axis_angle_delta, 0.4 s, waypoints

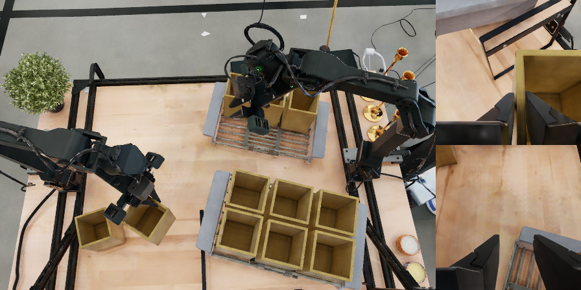R 97 -51 288, -4 66 -75, 100 4 -1, 25. L -120 150 242, -36 -53 -77, -84 55 1, 6. Camera -288 1 1034, 36 -1 -93, -4 -100 0

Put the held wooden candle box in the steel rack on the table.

right position: -9.3 4.1 3.6; rotation: 0.20 -0.02 0.98 9.0; gripper: 2.6
left position: 11.2 -3.7 4.2; rotation: -0.01 -0.01 1.00 33.8; gripper: 0.0
